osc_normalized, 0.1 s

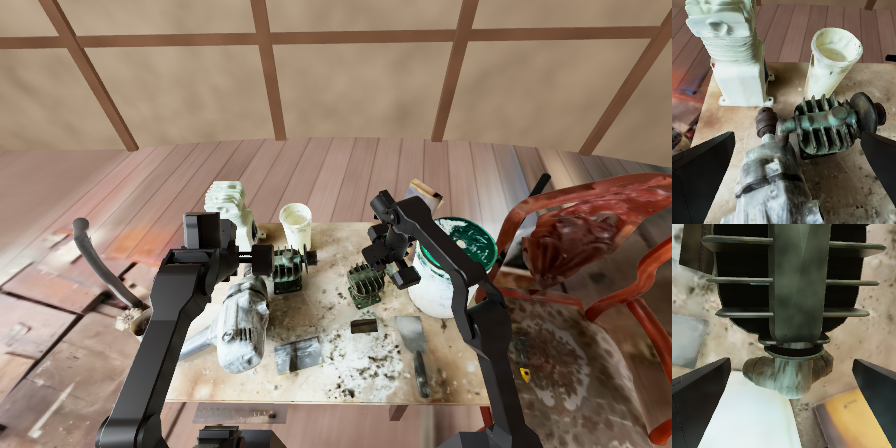R 429 -75 117, 9 7 -99, 92 38 11, 86. L 356 282 274, 74 0 -67, 1 -100 1, 86. Camera -69 48 829, 68 2 -73, 1 -100 -2

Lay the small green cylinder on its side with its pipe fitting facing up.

[-0.003, -0.002, -0.011, -0.004, 0.005, -0.001, -1.00, 0.000, 0.000, 0.000, 0.000, 0.000, 0.000, -1.00]
